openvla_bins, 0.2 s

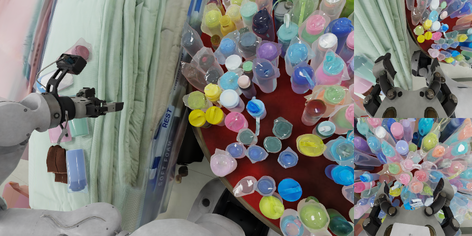R 479 -37 487, 51 -44 74, 86 17 -49, 121. L -188 -43 598, 53 -19 83, 84 21 -49, 93. Camera 977, -44 -16 -88

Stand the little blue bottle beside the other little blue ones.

128 128 128 128 128 128 255 112 143 129 122 126 124 187
